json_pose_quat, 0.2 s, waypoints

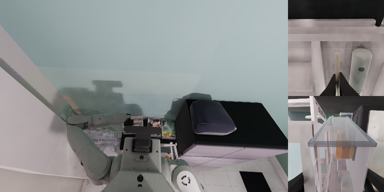R 75 -234 71, 98 -21 2, 1 -5 -100, 71. L 465 157 106, 8 0 -100, -12 99 -1, 5. Camera -62 -3 1315, 62 1 -78, 5 -100 2
{"right": {"position": [0.075, -0.234, 0.071], "rotation": [0.435, -0.452, 0.536, -0.565], "gripper": 0.071}, "left": {"position": [0.465, 0.157, 0.106], "rotation": [0.038, -0.059, 0.998, -0.001], "gripper": 0.005}}

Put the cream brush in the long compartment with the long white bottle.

{"right": {"gripper": 0.030}, "left": {"position": [0.473, 0.160, 0.101], "rotation": [0.048, -0.059, 0.997, 0.002], "gripper": 0.000}}
